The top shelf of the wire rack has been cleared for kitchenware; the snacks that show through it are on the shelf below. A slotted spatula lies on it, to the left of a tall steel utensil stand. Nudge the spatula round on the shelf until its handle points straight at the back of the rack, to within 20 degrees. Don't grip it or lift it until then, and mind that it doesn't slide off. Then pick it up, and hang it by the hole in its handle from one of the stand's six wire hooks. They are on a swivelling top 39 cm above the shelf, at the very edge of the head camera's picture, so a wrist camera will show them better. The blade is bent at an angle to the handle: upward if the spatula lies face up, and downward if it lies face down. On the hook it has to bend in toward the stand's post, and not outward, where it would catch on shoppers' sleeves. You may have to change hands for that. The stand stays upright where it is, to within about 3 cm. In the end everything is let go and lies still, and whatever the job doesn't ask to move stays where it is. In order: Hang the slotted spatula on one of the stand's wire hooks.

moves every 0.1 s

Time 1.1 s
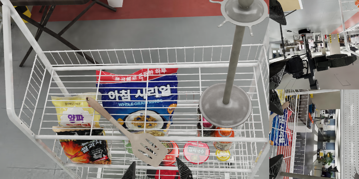C558 R486676316495509599600496505093e520649173 L458693257600502503502401488094e383655189

R491505511494496498492
R482511522487493496492
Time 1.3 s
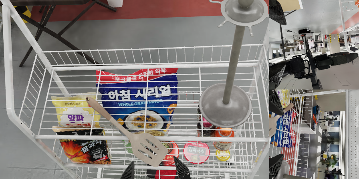C558 R484680318492518598599495509091e521650175 L458693257600502503502401488094e383655189

R487499518493495498493e515509523
R486498518494495498488e517510529
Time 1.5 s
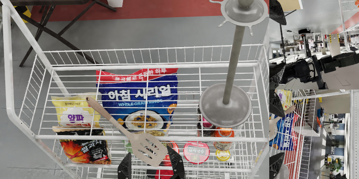C558 R481680322489523597599494513085e523652180 L458693257600502503502401488094e383655189

R480510522488492495491
R485499518493494498493
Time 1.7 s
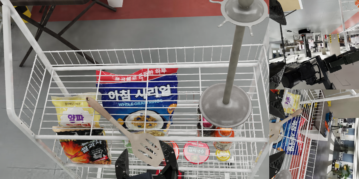C558 R478683325485531594598492518081e524654186 L458693257600502503502401488094e383655189

R486497519494495498489
R481510522488493496491e501513549
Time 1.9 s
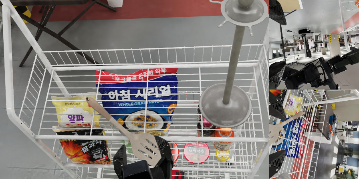C558 R474685329482539590597492523074e524657193 L458693257600502503502401488094e383655189

R486500519493495498493e505508539
R488500521493495497489
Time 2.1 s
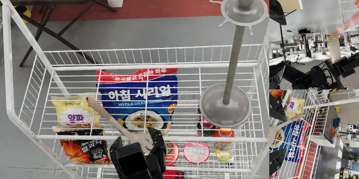C558 R472686333479545587596492527069e524658202 L458693257600502503502401488094e383655189

R482512522487492496491
R486501520493495498493
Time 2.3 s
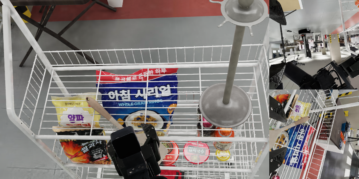C558 R468688337476552582594492533064e523660212 L458693257600502503502401488094e383655189

R487502520493495497490
R481513521487492496492e494495558
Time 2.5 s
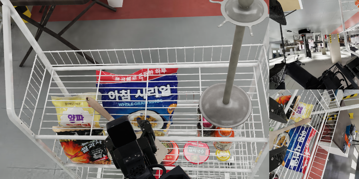C558 R466690338475557578593492536061e521660217 L458693257600502503502401488094e383655189

R487503519493495497495e500494545
R490504521493496496500
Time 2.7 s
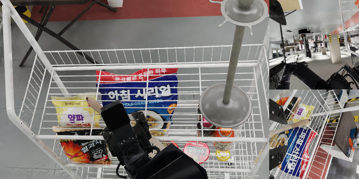C558 R463691344472564572591493541056e520658231 L458693257600502503502401488094e383655189

R482515521487492496500
R487505520492495498500
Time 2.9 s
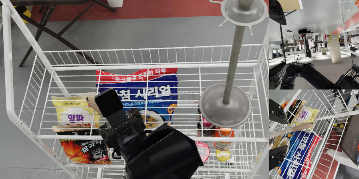C558 R459693348470570565588494546056e518656240 L458693257600502503502401488094e383655189

R490505518493496497500
R485512514490494497500e497478543
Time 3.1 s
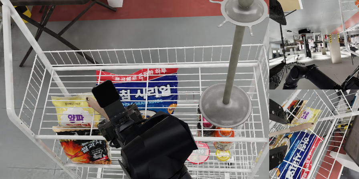C558 R456695350469574559587496550056e517653247 L458693257600502503502401488094e383655189

R485508518491494497500e499475544
R498505513496498497500
